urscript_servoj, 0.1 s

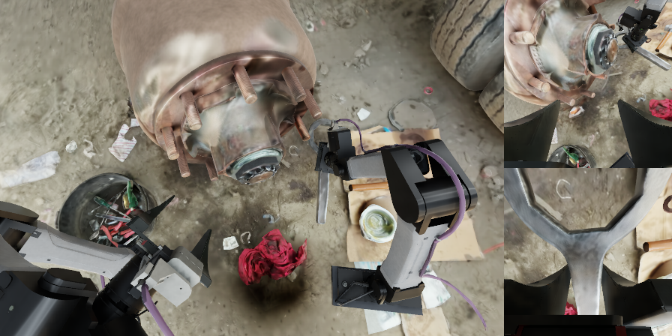R joints 16 125 53 12 5 18, 384 -199 218, 51 7 -86, -2 -100 -9, 42. L joints -110 52 66 -70 -72 -26, 103 132 633, 84 -48 -25, -54 -70 -47, 87. Camera 58 -1 1042, 33 7 -94, 9 -99 -4
servoj([0.2879, 2.1790, 0.9264, 0.2149, 0.0818, 0.3156]) # right
rq_move(133) # right
servoj([-1.9125, 0.9101, 1.1495, -1.2293, -1.2631, -0.4599]) # left
rq_move(1) # left

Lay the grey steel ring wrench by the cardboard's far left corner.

servoj([0.2787, 2.3499, 1.1413, 0.0910, 0.0100, 0.2345]) # right
rq_move(255) # right
